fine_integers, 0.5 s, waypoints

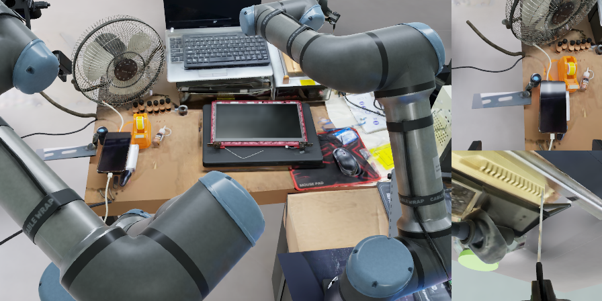R 862 -403 212, 36 -63 -68, 82 56 -8, 7. L 374 367 413, 46 -1 -89, -1 -100 1, 88. Camera -391 25 1032, 66 -4 -75, -6 -100 0
86198,-40250,21174,10772,21425,-5707,657,37413,36655,41288,30362,-50,7485,8756

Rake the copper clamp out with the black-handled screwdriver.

86198,-40250,17174,10823,21402,-5707,8,37413,36655,41292,30363,-50,7486,8760
